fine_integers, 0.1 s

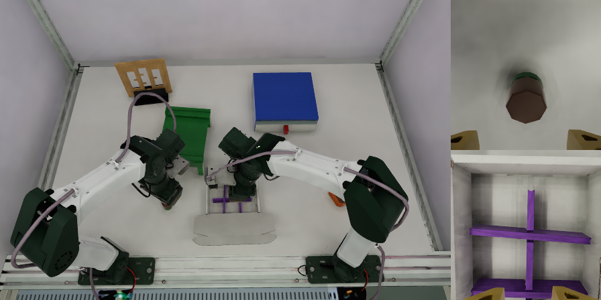R 196 -9 86, -3 32 -95, 100 4 -2, 22. L 192 181 80, 3 -1 -100, -54 -84 -1, 43. Camera -168 6 954, 50 0 -87, -1 -100 -1
19614,-906,8574,-19993,-20710,-3142,2151,19166,18149,8031,30142,-8813,470,4347

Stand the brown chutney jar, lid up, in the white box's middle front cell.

19708,-886,10308,-19942,-20730,-3561,2192,18725,18308,7531,30111,-9091,200,4448
